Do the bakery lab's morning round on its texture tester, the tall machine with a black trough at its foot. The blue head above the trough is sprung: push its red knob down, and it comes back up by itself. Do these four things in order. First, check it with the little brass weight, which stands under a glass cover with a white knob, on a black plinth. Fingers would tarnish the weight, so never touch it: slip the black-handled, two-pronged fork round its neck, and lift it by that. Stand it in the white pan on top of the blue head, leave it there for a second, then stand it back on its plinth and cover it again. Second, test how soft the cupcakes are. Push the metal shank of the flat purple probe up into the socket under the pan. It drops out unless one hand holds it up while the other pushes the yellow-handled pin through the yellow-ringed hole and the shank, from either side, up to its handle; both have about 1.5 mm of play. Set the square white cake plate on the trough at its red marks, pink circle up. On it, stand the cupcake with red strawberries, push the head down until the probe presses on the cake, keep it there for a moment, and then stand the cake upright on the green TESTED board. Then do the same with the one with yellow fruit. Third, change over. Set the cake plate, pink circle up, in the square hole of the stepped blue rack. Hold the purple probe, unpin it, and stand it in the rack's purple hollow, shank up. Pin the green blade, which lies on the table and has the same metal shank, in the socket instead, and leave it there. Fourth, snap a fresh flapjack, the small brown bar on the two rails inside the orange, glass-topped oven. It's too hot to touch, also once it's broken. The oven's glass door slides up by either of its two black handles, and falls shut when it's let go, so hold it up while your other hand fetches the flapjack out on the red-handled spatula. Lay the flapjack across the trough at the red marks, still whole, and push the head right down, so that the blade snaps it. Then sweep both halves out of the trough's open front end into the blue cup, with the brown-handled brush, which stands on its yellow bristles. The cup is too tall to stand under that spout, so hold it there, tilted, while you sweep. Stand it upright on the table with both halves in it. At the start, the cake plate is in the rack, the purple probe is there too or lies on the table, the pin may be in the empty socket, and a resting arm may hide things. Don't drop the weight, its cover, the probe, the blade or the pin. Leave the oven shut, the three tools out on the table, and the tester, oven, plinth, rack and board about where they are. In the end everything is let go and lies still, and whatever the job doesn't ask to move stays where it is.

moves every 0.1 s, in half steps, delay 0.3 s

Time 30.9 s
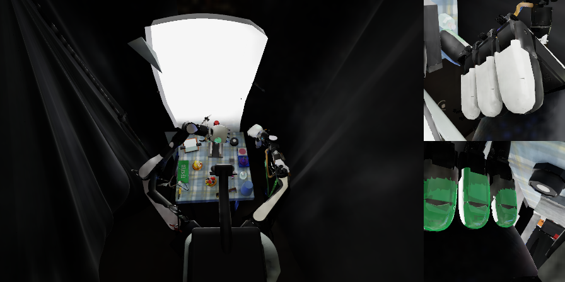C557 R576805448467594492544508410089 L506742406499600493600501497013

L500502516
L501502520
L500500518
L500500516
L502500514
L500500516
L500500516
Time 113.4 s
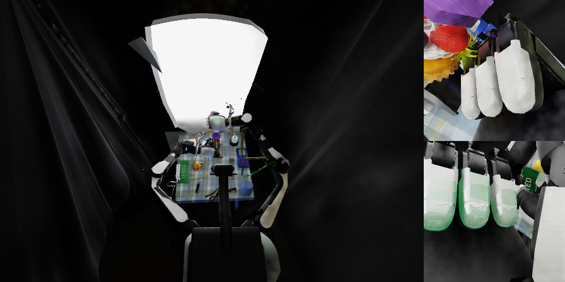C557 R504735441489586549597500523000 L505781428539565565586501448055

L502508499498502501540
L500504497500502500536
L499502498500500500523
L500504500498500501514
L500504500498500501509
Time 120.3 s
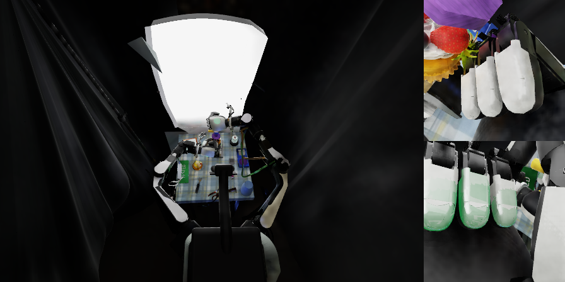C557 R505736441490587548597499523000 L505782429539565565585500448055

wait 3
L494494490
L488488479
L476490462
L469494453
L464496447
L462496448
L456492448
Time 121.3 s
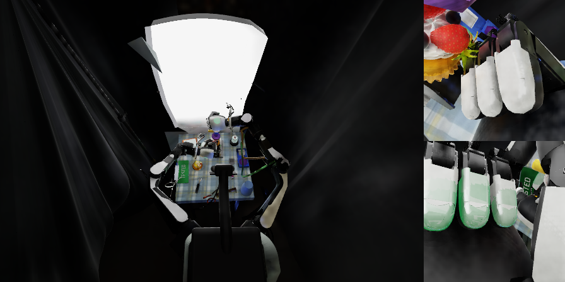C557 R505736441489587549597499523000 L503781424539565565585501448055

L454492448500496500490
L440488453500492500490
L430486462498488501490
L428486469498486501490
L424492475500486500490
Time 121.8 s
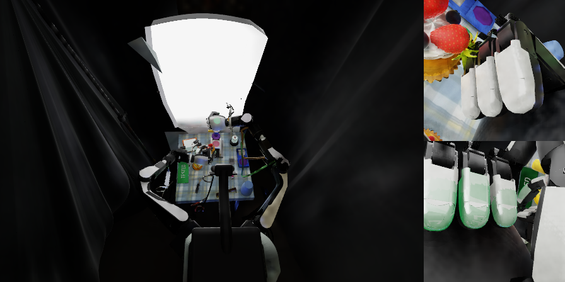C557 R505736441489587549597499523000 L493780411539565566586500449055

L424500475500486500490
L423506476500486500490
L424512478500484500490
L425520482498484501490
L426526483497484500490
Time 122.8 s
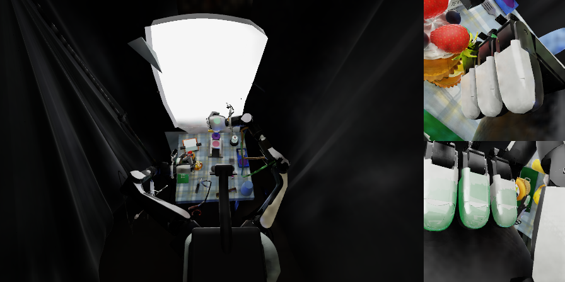C557 R505736441489587549597499523000 L462784401524564572595500468055

L457556489499490498490
L467554491497492500490
L478542492
L489534496499498498490
L496530498
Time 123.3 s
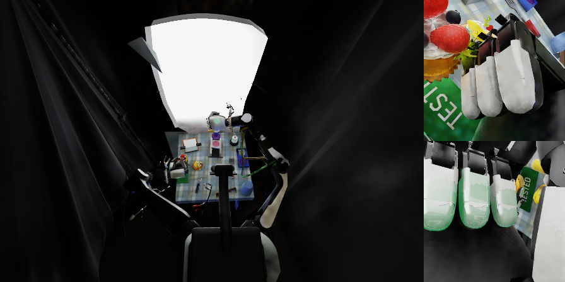C557 R505736441489587549597499523000 L449794399517564575597502477055

L497528500
L500524500
L500520500
L500514500
L502514499
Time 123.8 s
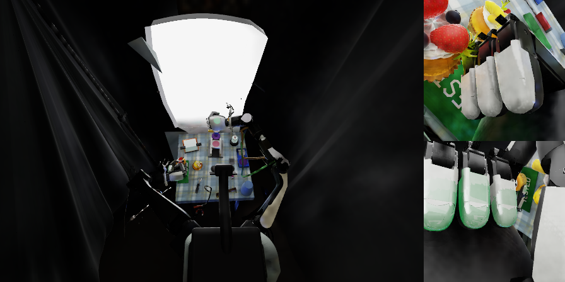C557 R505736441489587549597499523000 L446802398515565575598501479055

L503514500
L503516500
L502510499500498497535
L502506499500498497535
L502502499499500498529
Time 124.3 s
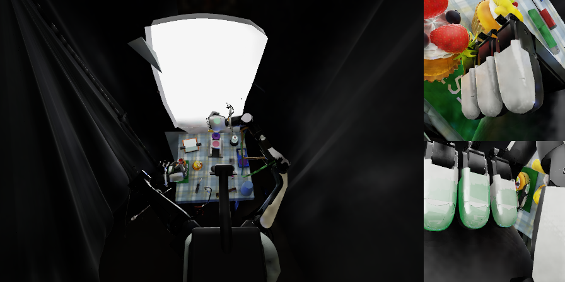C557 R505736441489587549597499523000 L446805398515565575598501479055

L502502499500500500517
L503500500500500500510
L503502500500500500507
L502502499500500500506
L500500500500500500505
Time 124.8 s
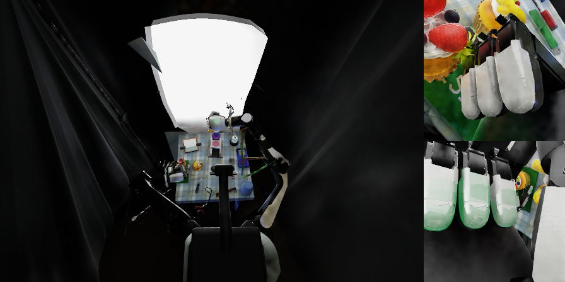C557 R505736441489587549597499523000 L446805398515564575598501480079

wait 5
L498482491
L497464484
L495448478
L491442476
L492440475500500500513
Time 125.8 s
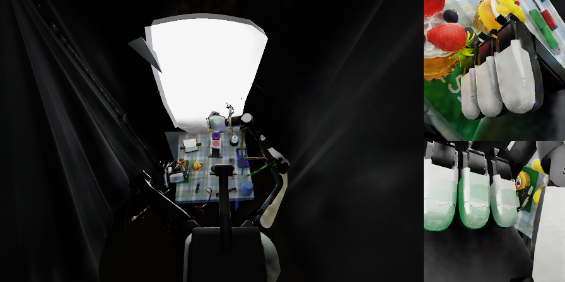C557 R505736441489587549597499523000 L446804397515564575598501480080

L492440475500500500513
L522442474500492500511
L549444472501486502508
L573464475497484500506
L580482480496484498505
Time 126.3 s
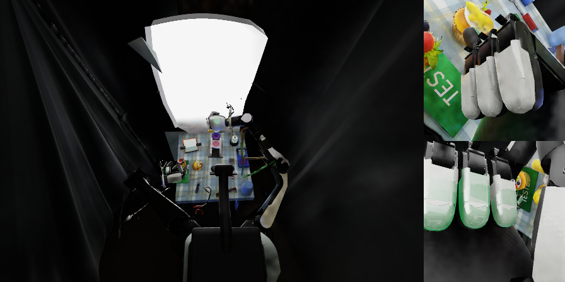C557 R505736441489587549597499523000 L446791391514564576598501481088

L577492486497484500500
L571504488496486498500
L562514493496488498500
L551516496497490497500
L544516497496492498500
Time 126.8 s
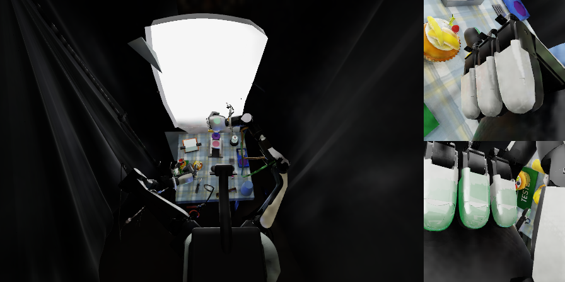C557 R505736441489587549597499523000 L462786388505564577600501493089

L537512495496496498500
L526514499499496498500
L515516503
L511518504
L512514505
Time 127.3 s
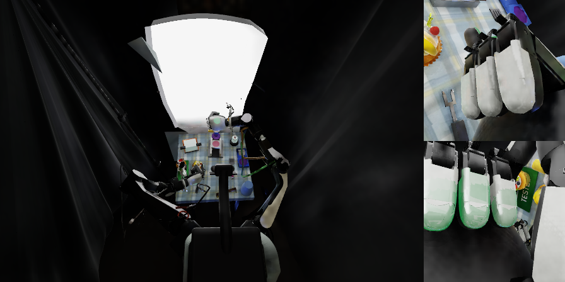C557 R505736441489587549597499523000 L471789388499564577600501501089

L509512508500498500500
L509512508
L507512505
L504506502
L501502502
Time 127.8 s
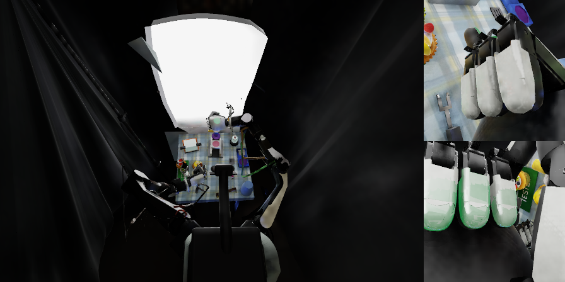C557 R505736441489587549597499523000 L474792388499565576600500502089

hold
hold
L499514508
L499528514
L500540518
L503542516
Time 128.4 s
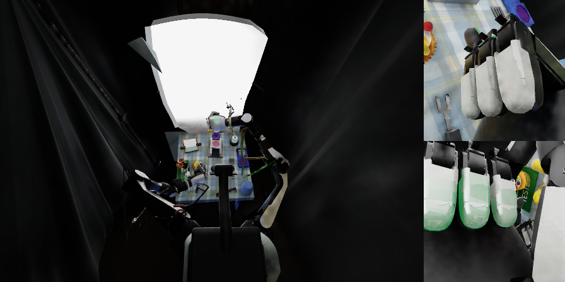C557 R505736441489587549597499523000 L475793389499565576600500502089

L503536510
L502530506
L502524506
L501522507
L499518506
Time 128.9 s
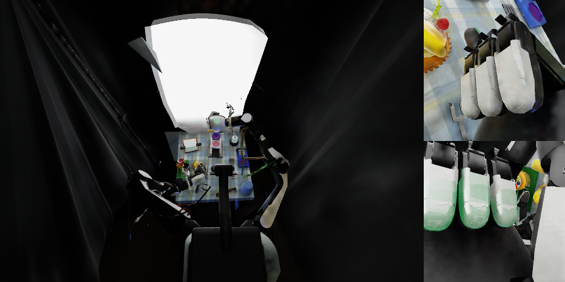C557 R505736441489587549597499523000 L474801393498565576600501502089

L501518504
L501518504
L499518506
L500514503
L498508501500498500460
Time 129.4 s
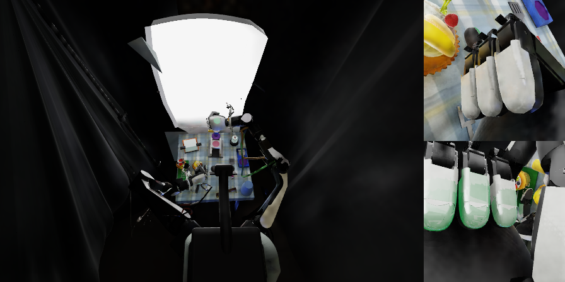C557 R505736441489587549597499523000 L475805394498565576600500502089

L499504498500498500460
L500502497499500498460
L500502497497500500460
L500502497498500501460
L499500498500500500460
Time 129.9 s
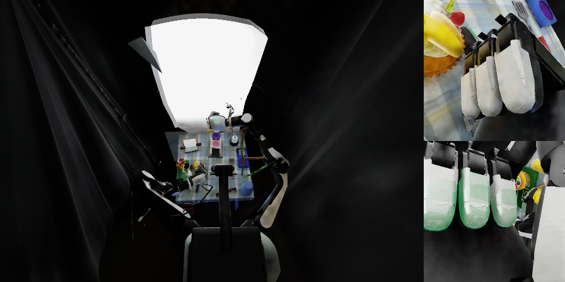C557 R505736441489587549597499523000 L474807395498565576600500503060

L500500500500500500460
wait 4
L500482500
L501466502
L501450502
L501442504
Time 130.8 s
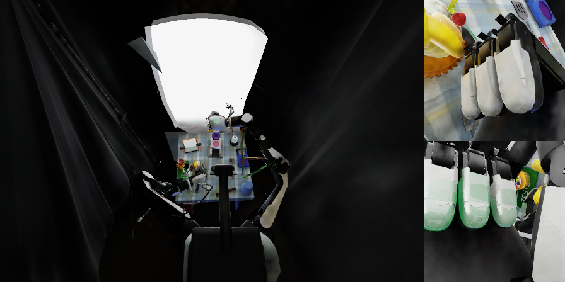C557 R505736441489587549597499523000 L474807395498565576600500503060

L518436506
L536430512503502500490
L564428517
L579432523502506499490
L580446527
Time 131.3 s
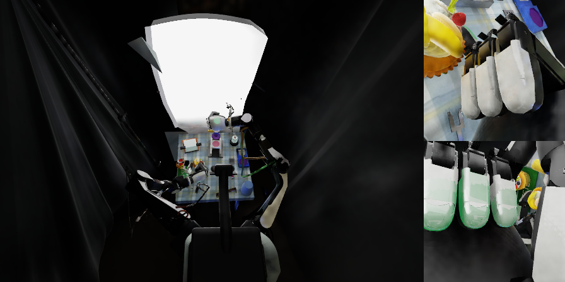C557 R505736441489587549597499523000 L476797395497566575600501503060

L574456529503504500490
L563468526
L557474525502504499490
L547480526
L542480525
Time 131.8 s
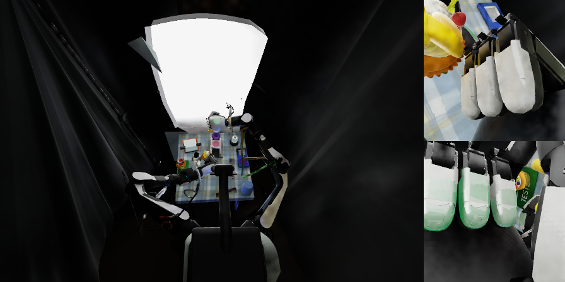C557 R505736441489587549597499523000 L493783402498565576600502501060

L534484521500502500490
L524488516
L517490517
L511494517
L510494518
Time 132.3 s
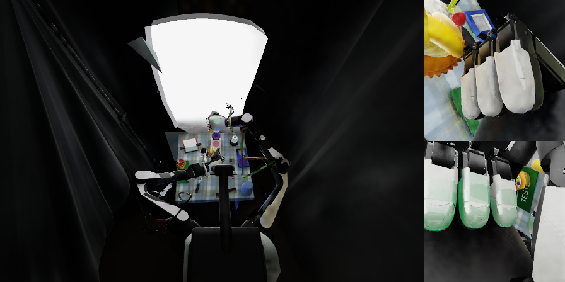C557 R505736441489587549597499523000 L502780406500566575600501499060

L511492517
L510492515
L508492516
L507494512
L505494509
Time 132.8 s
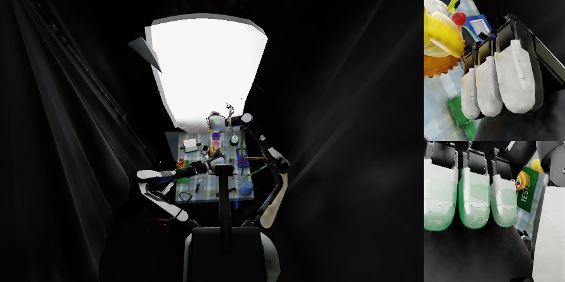C557 R505736441489587549597499523000 L504779410500566575600501498060

L503496503
L503496503
L501496502
L501496502
hold
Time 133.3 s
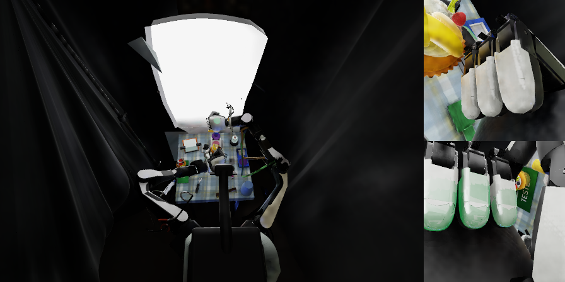C557 R505736441489587549597499523000 L505779412500566575600501498060

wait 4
L503500516500502500490
L503500531499502498490
L503500544
L503502547
L503504547
L505502543
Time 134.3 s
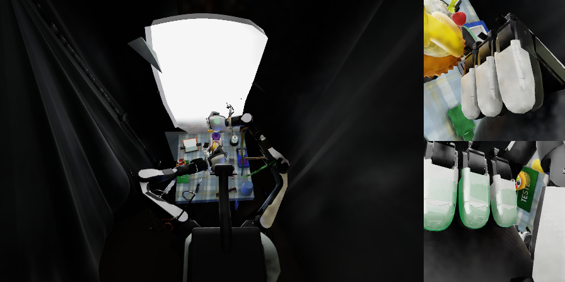C557 R505736441489587549597499523000 L505779415502567574600500498060

L503500531
L502500524
L504502520
L502502522
L503502519
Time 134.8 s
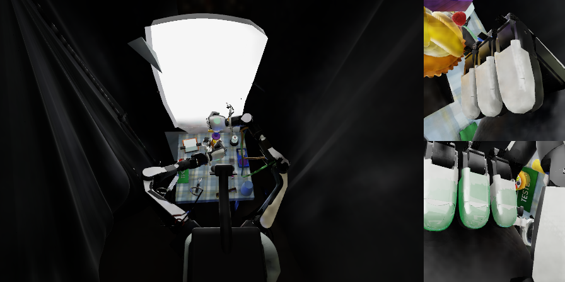C557 R505736441489587549597499523000 L506779425502566575600500498060

L502502512
L501506504
L500512500
L500518500
L499518498
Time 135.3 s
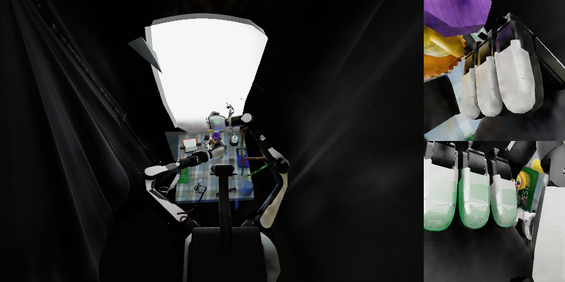C557 R505736441489587549597499523000 L506780428502566575600500498060

L499510498498500501539
L499506498500500500539
L499504498500500500532
L499504498497500500519
L499506498497500500511
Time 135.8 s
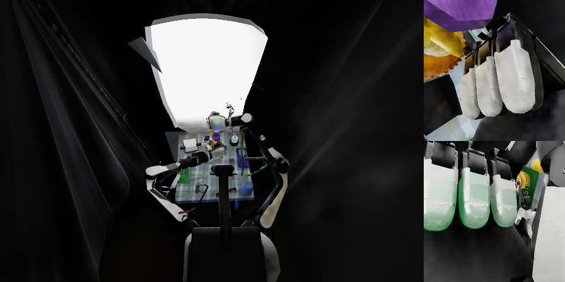C557 R505736441489587549597499523000 L506781429502565576600500498068

L500504500500500500508
L500502500500498500506
L499504498498500501505
L502502499500500500505
hold
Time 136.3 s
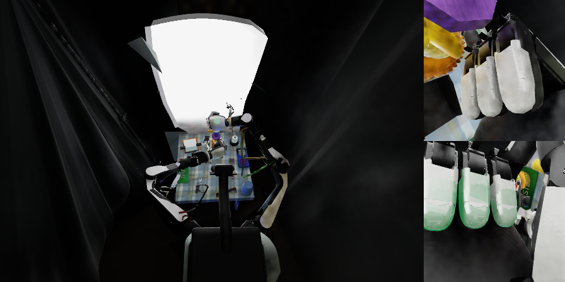C557 R505736441489587549597499523000 L506781429502565576600499498089

hold
hold
hold
hold
R500518500
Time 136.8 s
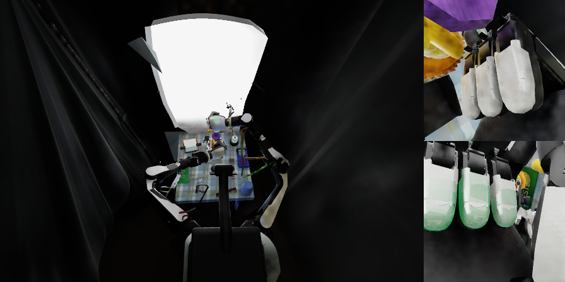C557 R505736441489587549597499523000 L506782429502565576600499498089

R501536502501502502500
R503548500
R506548498
R506530501
R504524499
R503526500
R504526499
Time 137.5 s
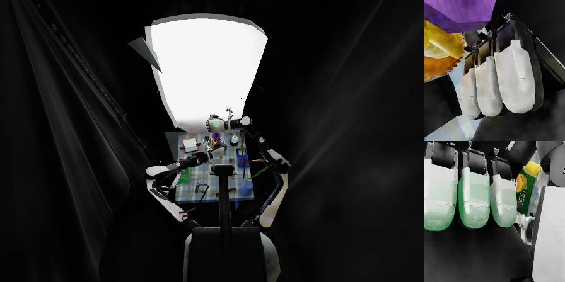C557 R504742441488586550597501523000 L506782429502565576600499498089

R503522500
R503520500
R503522500
R504524499
R504522499
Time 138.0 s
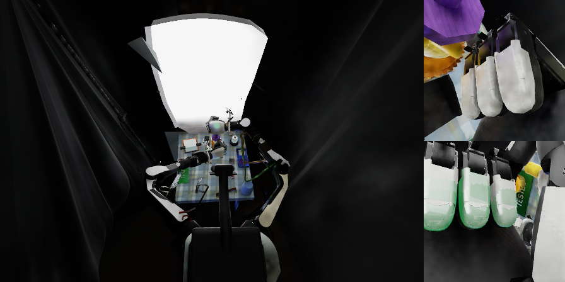C557 R504746441487586550597501523000 L506782429502565576600499498089

R504518499
R504516499
R504516499
R504516499
R504514499
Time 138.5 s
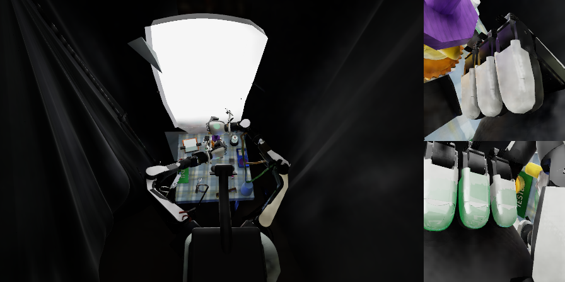C557 R504747441487585550597501523000 L506782429502565576600499498089

R503512500
R503510500
R502510499
R502508499
R502508499
R502508499
R502508499
R502508499
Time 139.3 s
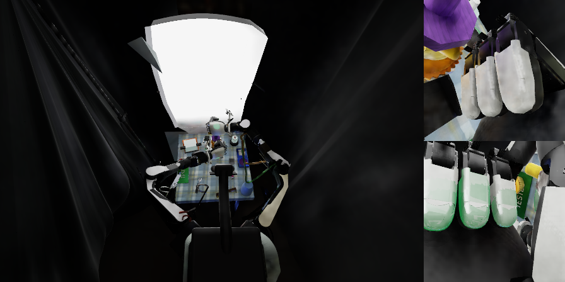C557 R504747441487585551597501522000 L506782429502565576600499498089

R502508499
R502508499
R500508497
R502508499
R502506499
R502506499
R502488499
R500470497
R500456497
R499448498
R496448501
R496458501
R497462503 L500500500500500500460
R497462503 L500500500500500500460
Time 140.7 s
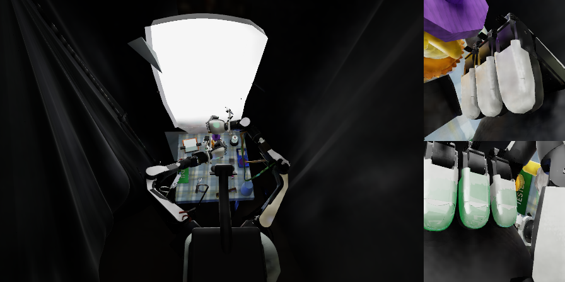C557 R504743441490587549598499522000 L506782429502565576600499498089

R497460503 L500500500500500500460
R496458501504498505500 L500500500498500501460
R494456499504498505500 L500500500498500501460
R493458501505498506500 L500498500500500500460
R493464501505498506500 L498498501500500500460
